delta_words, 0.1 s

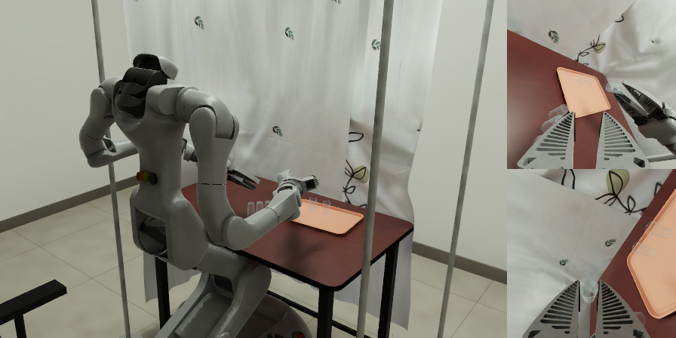R 140 710 1838, 9 17 98, 24 95 -19, 32. L 3 748 1878, 89 44 -12, 26 -71 -65, 46. Camera 890, 0 34 94, 100 0 0

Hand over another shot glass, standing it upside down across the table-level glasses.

R left 20 down 5 near 7 tipaway 8 cw 3 tipleft 10 close 1 L right 17 up 16 near 4 tipnear 16 ccw 4 tipright 8 open 2
